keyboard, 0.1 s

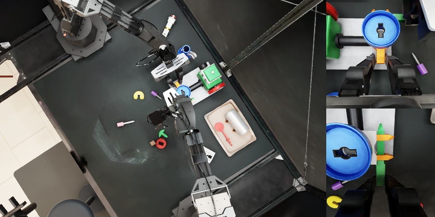R 49 1002 37, -7 100 -5, 50 -1 -87, 14. L 55 997 138, 27 83 -48, -86 -2 -51, 16. Camera 1059, 0 100 4, 100 0 0

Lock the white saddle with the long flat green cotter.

R> s1 x14 L> x16
